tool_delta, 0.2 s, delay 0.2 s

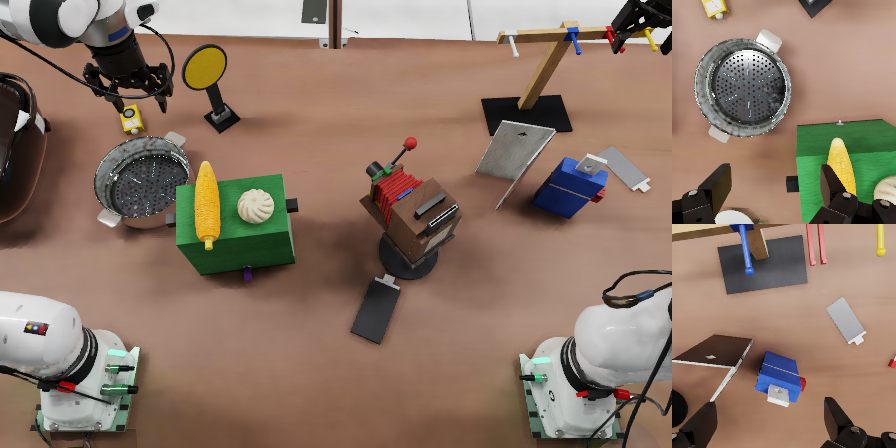R 592 676 682, 1 100 -8, 100 -1 -3, 90. L -366 720 576, -4 100 -6, 100 4 5, 76. Camera 1105, 1 91 42, 100 -1 0

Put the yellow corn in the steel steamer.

L438542531497504495501
